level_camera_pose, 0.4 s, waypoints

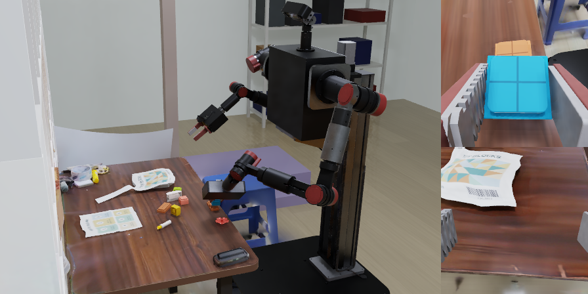R -119 735 2166, -74 61 -28, -37 -2 93, 70. L -17 858 1766, -25 66 71, 97 11 23, 31. Camera 904, 0 34 94, 100 0 0
R470684792426561472463498593070 L496715691475566571597511523031

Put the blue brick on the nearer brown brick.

L495716691475566571597511523020
